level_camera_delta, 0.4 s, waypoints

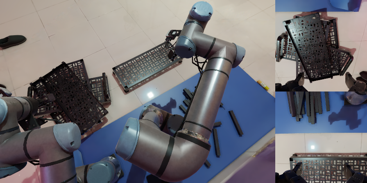R 229 647 495, 1 99 13, -88 7 -47, 87. L -423 581 190, -25 89 38, -86 -3 -50, 87. Camera 1003, 0 92 40, 100 0 0

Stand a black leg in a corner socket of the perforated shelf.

R636546460460496485500
